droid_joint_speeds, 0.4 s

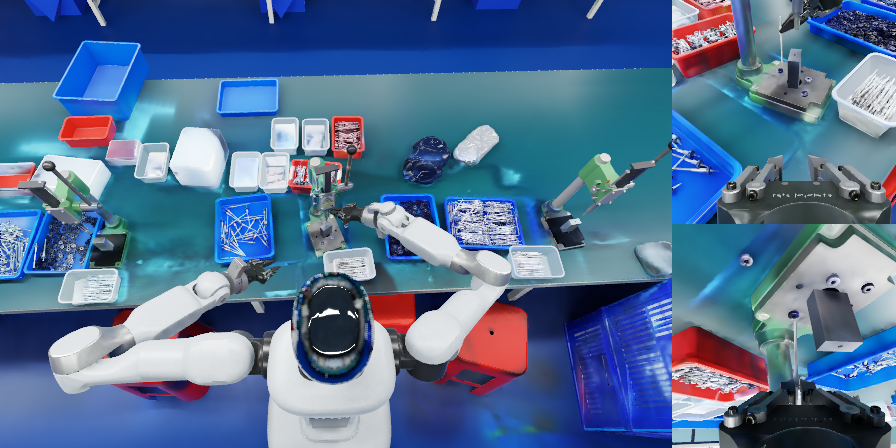R joints -7 47 -53 88 -112 21 11, 590 -15 131, 43 70 -57, -80 59 12, 6. L joints -41 5 117 -129 -63 15 1, 370 186 137, 53 -53 -67, -71 -71 0, 27. Camera -143 11 1407, 47 -3 -88, -3 -100 2

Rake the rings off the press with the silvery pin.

[-0.02, 0.04, -0.02, -0.05, -0.02, -0.04, 0.00, 1.00, 0.00, 0.00, 0.00, 0.00, 0.00, 0.00, 0.00, 0.72]
